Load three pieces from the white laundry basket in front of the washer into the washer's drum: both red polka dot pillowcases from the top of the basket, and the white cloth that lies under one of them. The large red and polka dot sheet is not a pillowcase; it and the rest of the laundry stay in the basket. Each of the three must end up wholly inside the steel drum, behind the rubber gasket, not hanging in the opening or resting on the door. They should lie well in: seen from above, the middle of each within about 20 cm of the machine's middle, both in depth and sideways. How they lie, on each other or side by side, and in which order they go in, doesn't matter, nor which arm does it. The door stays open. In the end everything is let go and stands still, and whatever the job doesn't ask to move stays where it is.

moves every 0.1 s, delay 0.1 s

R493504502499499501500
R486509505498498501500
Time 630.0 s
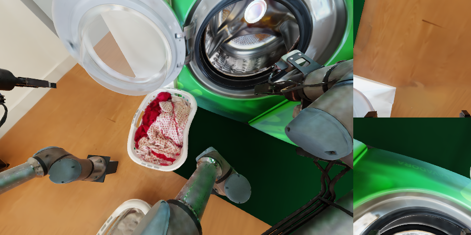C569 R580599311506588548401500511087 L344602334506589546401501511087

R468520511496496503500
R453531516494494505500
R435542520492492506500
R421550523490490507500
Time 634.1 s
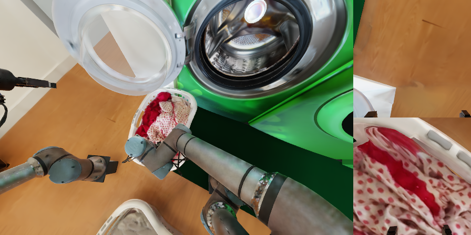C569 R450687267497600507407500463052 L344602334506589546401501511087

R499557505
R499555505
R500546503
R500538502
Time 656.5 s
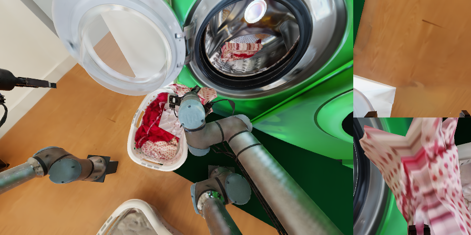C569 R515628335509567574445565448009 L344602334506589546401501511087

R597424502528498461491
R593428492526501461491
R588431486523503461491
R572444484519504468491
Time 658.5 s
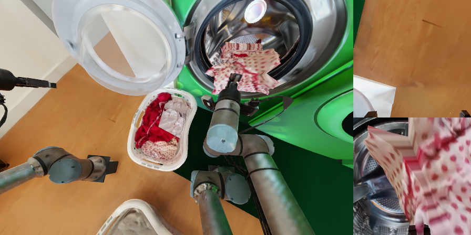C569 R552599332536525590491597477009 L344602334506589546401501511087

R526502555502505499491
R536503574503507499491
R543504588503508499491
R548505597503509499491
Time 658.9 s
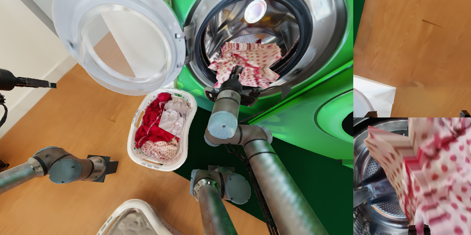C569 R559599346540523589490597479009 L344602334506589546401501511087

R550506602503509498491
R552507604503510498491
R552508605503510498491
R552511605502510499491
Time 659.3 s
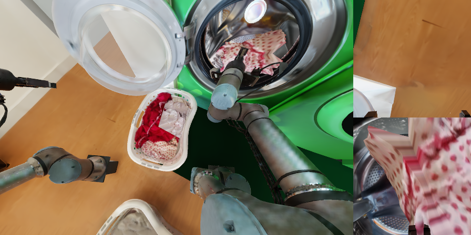C569 R571600370548520586490598482009 L344602334506589546401501511087

R551514604501510500491
R550519601500511501491
R548524597498511502491
R547531593496511503491
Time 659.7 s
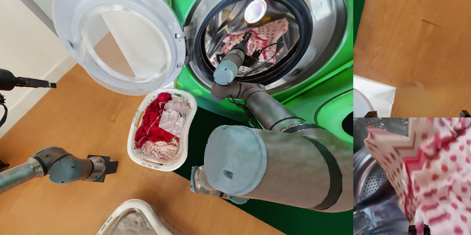C569 R583604395555520581489598484009 L344602334506589546401501511087

R545537590494511505491
R541541581492510507491
R536544572490509508491
R532546562488508510491
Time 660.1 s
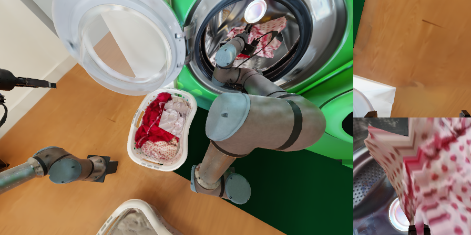C569 R594612416561527575483596480009 L344602334506589546401501511087

R528548554487507511491
R525550548486507512491
R523552544486507513491
R522554541485507514491
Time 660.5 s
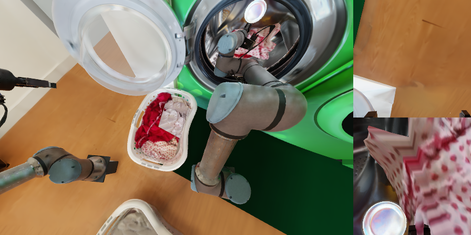C569 R601624429562540568472592471009 L344602334506589546401501511087

R521555539485506514491
R519549534486505513491
R516544529488504512491
R511531520491503508532
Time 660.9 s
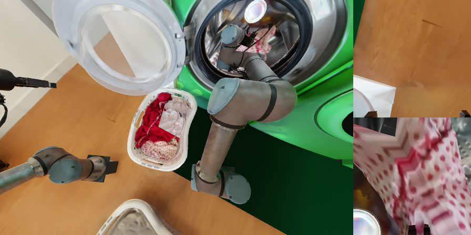C569 R606636438560555559461584462009 L344602334506589546401501511087

R507520513494502505532
R503511508497501503532
R501507504498501502532
R500504503499500501524
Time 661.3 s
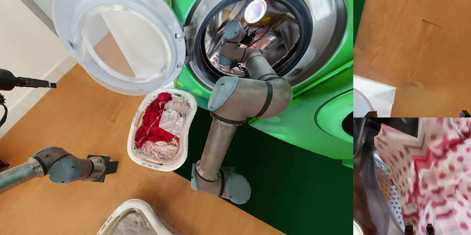C569 R607640441558560555457580459031 L344602334506589546401501511087

R500503502500500501510
R500503501
hold
hold
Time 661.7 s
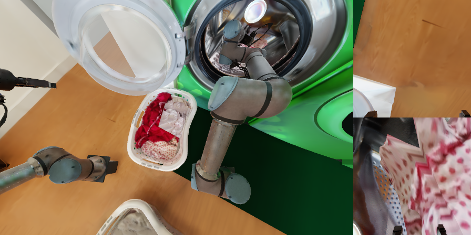C569 R607641441558560555456580459041 L344602334506589546401501511087

hold
hold
hold
hold
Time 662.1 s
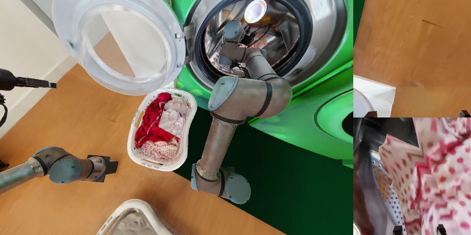C569 R607641441558560555456580459041 L344602334506589546401501511087

hold
hold
hold
hold
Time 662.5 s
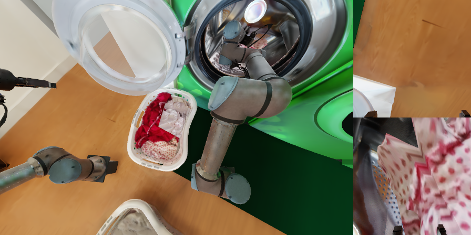C569 R607641441558560555456580459041 L344602334506589546401501511087

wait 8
R497492495502499497500
R494486490504498495500
R486470477509496490500
R478456465514494486500
R469445448517492483500
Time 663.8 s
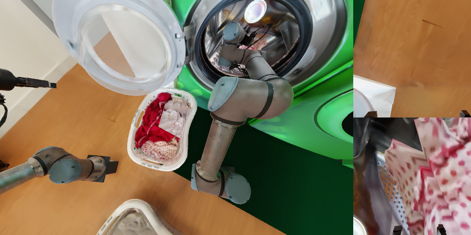C569 R606636438560555559461584462041 L344602334506589546401501511087

R462439435519491482500
R456443421517489485500
R453450411514488488500
R450459404510488492500
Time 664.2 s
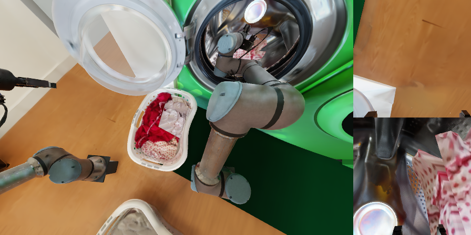C569 R597622422561536571476593472041 L344602334506589546401501511087

R449466400507487495500
R447474397503487497500
R446481396501487499500
R445488395498487500505
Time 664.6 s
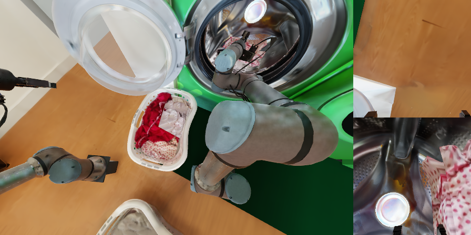C569 R584613398554530578483595475041 L344602334506589546401501511087

R445494395496487502505
R445498395495487503507
R444502394493488503508
R442507397492488505507
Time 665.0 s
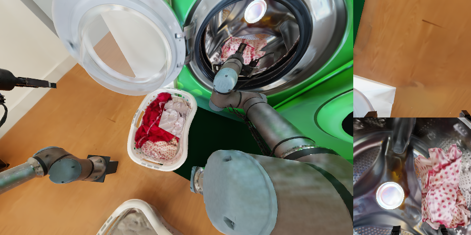C569 R571611373545533583484594471046 L344602334506589546401501511087

R439511399492488507506
R431528420489489515505
R423545441488491522500
R417561465485494529500
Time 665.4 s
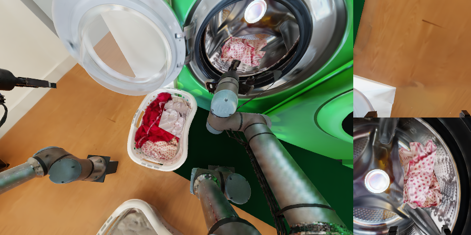C569 R556614351534543584480590462051 L344602334506589546401501511087

R414572483483497533500
R412578490480501535500
R412582492478503535500
R412582487477506534500
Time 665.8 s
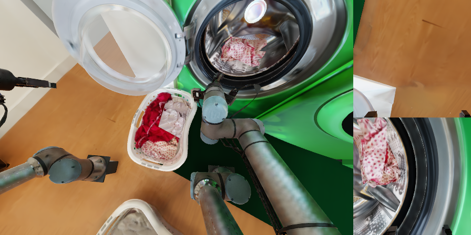C569 R535631347518561577458575450052 L344602334506589546401501511087

R412582482475508533500
R413581474474511530500
R414581468472513528500
R416579459471515525500
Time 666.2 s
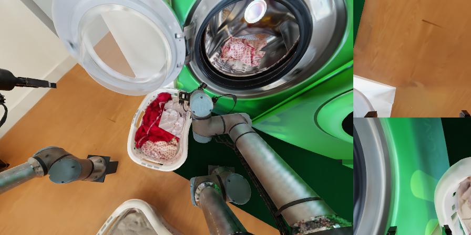C569 R514651343503578562436549441052 L344602334506589546401501511087

R419578453469516522500
R421577448469517519500
R422576446469518517500
R425575456474515514500
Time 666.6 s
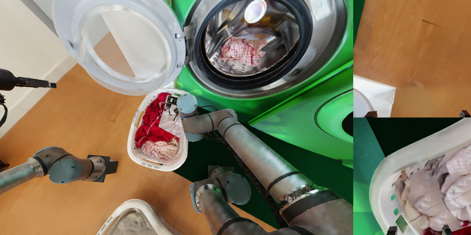C569 R494669332494591541422521441052 L344602334506589546401501511087

R428573468479512512500
R440562480485508509500
R452551489490506507500
R468535494494503505500
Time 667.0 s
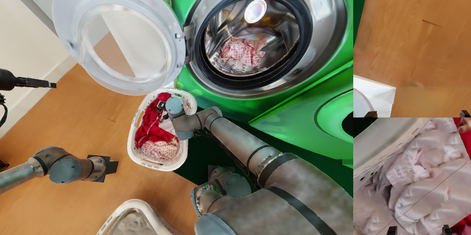C569 R478685325488596526415504447052 L344602334506589546401501511087

R480522497497502503500
R489512498
R494507499
R497504499
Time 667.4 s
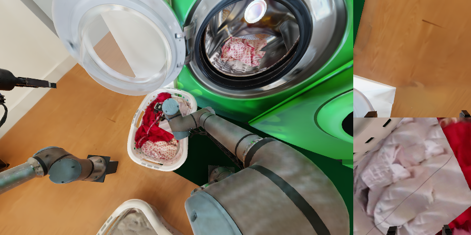C569 R474690324486596524414501449052 L344602334506589546401501511087

R498503499
R499502499
hold
hold
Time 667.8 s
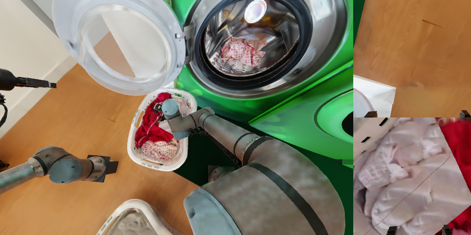C569 R473691324486596524414500449052 L344602334506589546401501511087

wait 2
R501508502
R501517503
R500535507
R500550510500499500500
R500552511
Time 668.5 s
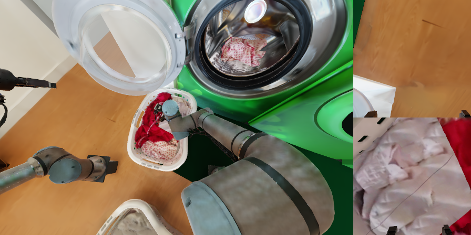C569 R473696325486596524414500449052 L344602334506589546401501511087

R499549510
R499541508
R498534507
R499523505500500500460
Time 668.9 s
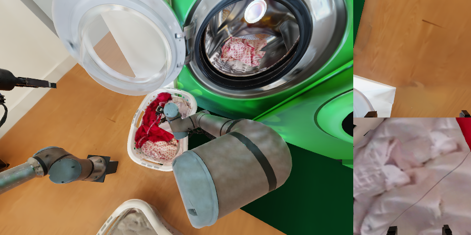C569 R473708327486596524415500448052 L344602334506589546401501511087

R499514504500500500460
R499507503500500500460
R500503502
R500501502500500500460
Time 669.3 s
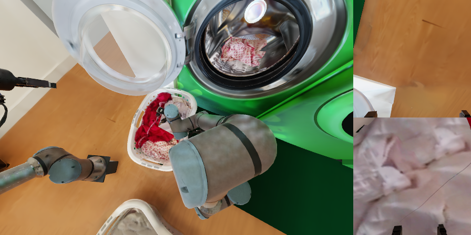C569 R472711328486596523415500448028 L344602334506589546401501511087

R500500502500500500473
R500500501500500500486
R500500501500500500488
R500500501500500500491
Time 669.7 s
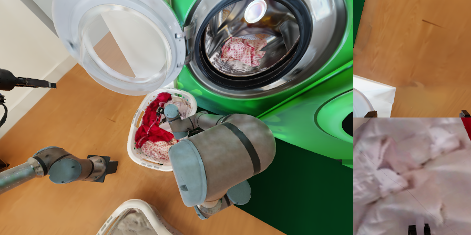C569 R472711328486596523415500448009 L344602334506589546401501511087

R500500500500500500491
R500500500500500500491
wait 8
R502491498
R503483496
R506465493501499498491
R509451492502499497491
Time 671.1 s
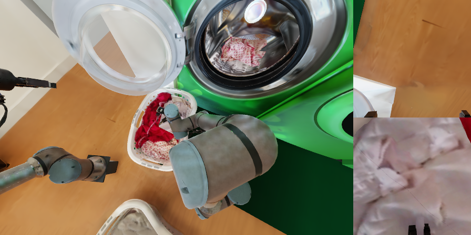C569 R473709328486596523415500448009 L344602334506589546401501511087

R515430491504498495491
R518413490506497493491
R522399489507497491491
R524391489508496490491
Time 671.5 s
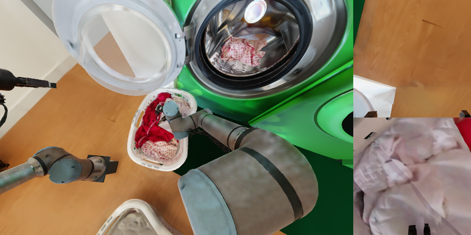C569 R476692326490596526416506447009 L344602334506589546401501511087

R530387495512495489491
R536387500515493488491
R548394513520490486491
R557400524525487485491
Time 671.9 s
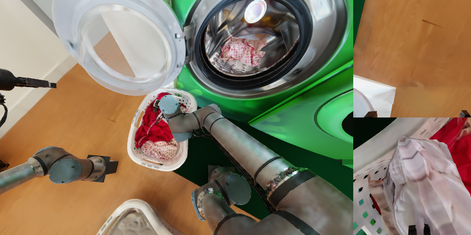C569 R484665325497593536420519444009 L344602334506589546401501511087

R568408533529485483491
R576414538532484481491
R582418535533485478491
R586420531533486475491
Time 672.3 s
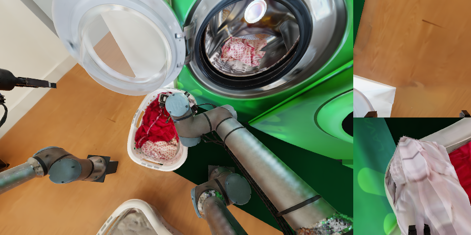C569 R500643334504582558431544442009 L344602334506589546401501511087

R589420522532489471491
R591419514531491468491
R592419502529494464491
R592419492528497462491
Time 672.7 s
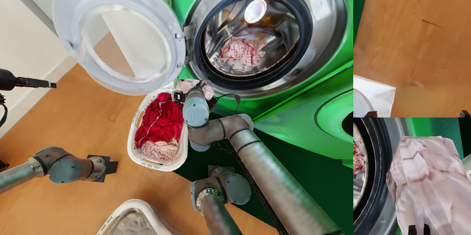C569 R521624339514561578451573452009 L344602334506589546401501511087

R587423483525500462491
R582427477523502462491
R567440477518503468491
R553453480515503474491
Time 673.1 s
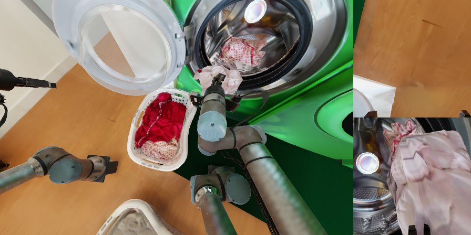C569 R542606336529537588478592469009 L344602334506589546401501511087

R535469485510503483491
R521481491506502490491
R511490495503501495491
R505495497
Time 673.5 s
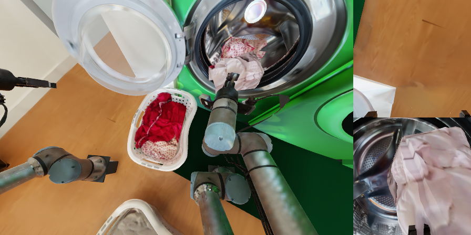C569 R550598332536525590490597477009 L344602334506589546401501511087

R502497499
hold
hold
hold
